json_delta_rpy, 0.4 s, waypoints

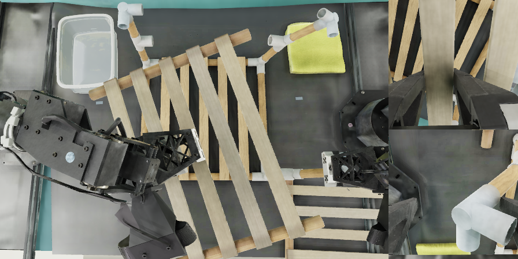R -124 -288 216, 1 0 -100, -1 100 0, 78. L -118 57 315, 8 -18 -98, -32 93 -20, 21. Camera -163 -1 811, 20 2 -98, 1 -100 -2

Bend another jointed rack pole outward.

{"right": {"position": {"x": 0.0, "y": -3.0, "z": -3.2}, "rotation": {"roll": -0.5, "pitch": -0.1, "yaw": 0.2}}, "left": {"position": {"x": 38.0, "y": -32.9, "z": -26.8}, "rotation": {"roll": 0.7, "pitch": 0.2, "yaw": -6.3}, "grip": 0.00}}
